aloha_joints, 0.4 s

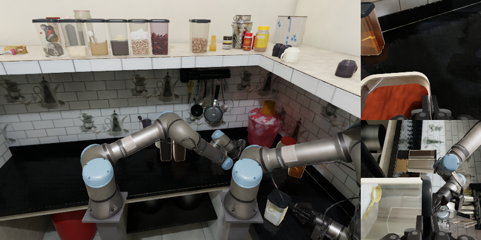R joints -29 -32 106 -78 -69 90, 88 -617 163, 75 66 -4, 2 4 100, 12. L joints 29 -13 56 -175 -126 37, 418 -506 158, -28 -76 -58, -93 37 -4, 4. Camera -644 -30 1058, 88 0 -47, 0 -100 0
[0.502, -0.219, 0.979, -3.059, -2.200, 0.649, 0.05, -0.507, -0.563, 1.851, -1.354, -1.205, 1.575, 0.13]

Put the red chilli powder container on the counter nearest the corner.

[0.503, -0.219, 0.978, -3.059, -2.200, 0.649, 0.50, -0.507, -0.563, 1.851, -1.354, -1.205, 1.575, 0.00]
